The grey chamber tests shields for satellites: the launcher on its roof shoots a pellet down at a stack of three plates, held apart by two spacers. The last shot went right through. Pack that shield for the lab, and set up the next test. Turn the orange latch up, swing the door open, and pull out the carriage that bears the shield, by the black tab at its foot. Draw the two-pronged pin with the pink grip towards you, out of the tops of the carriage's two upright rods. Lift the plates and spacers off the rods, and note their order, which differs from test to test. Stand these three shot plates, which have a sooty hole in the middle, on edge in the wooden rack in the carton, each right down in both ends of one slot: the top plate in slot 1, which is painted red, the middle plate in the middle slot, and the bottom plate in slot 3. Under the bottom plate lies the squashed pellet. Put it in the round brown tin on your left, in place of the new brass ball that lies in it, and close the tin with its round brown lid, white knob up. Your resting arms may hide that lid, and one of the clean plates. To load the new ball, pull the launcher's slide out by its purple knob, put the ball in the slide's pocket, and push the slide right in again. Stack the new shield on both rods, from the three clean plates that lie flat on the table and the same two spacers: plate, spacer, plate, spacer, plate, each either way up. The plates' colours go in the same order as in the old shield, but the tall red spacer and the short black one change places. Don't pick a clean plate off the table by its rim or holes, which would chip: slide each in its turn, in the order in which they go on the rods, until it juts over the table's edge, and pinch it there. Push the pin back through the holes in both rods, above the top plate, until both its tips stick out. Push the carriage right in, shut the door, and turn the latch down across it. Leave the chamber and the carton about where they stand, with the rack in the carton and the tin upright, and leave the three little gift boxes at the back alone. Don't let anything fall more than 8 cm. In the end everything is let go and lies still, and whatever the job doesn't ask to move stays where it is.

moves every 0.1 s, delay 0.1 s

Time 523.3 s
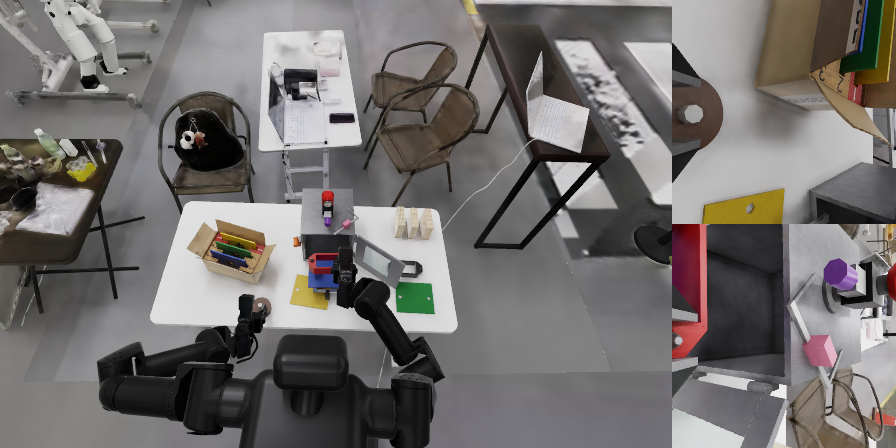C556 R513801413499555584600500501027e566787306 L434827376505565576600500493040e364753296

R500515499
R500515498
R501512499
R500510499
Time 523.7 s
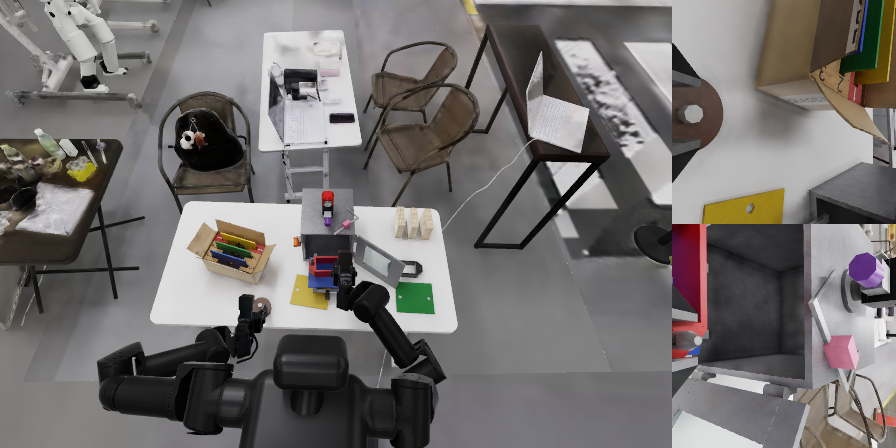C556 R513806413499555584600500501027e567788305 L434827376505565576600500493040e364753296

R500509499
R500509499
R501509499e504498501
R500508499e505498501
